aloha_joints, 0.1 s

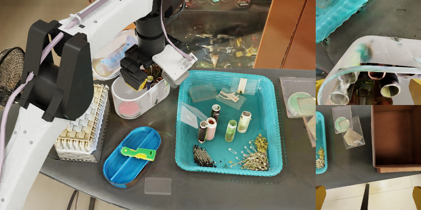R joints -13 77 98 -84 -6 -10, 275 -352 304, 47 1 -88, -1 -100 -1, 94. L joints -22 146 141 -82 1 100, 463 121 56, 4 -3 -100, -85 53 -5, 84. Camera -124 -1 709, 60 12 -79, 18 -98 0
[-0.384, 2.550, 2.454, -1.433, 0.016, 1.750, 0.90, -0.220, 1.340, 1.717, -1.465, -0.105, -0.178, 1.00]

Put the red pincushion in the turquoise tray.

[-0.384, 2.581, 2.450, -1.429, 0.013, 1.759, 0.90, -0.220, 1.340, 1.717, -1.465, -0.105, -0.178, 1.00]
